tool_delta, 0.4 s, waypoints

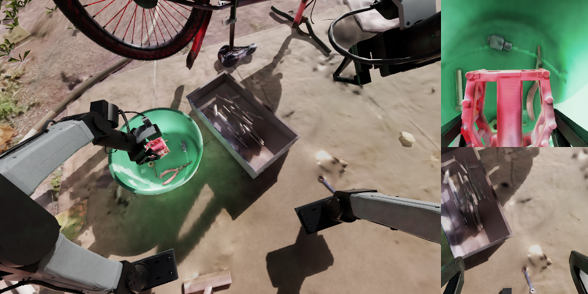R 273 266 278, -15 88 46, 95 0 30, 98. L -293 542 222, 36 92 13, 54 -9 -84, 73. Camera 687, -7 92 38, 100 7 0

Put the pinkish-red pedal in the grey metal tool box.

R500500500 L575513445509506504459
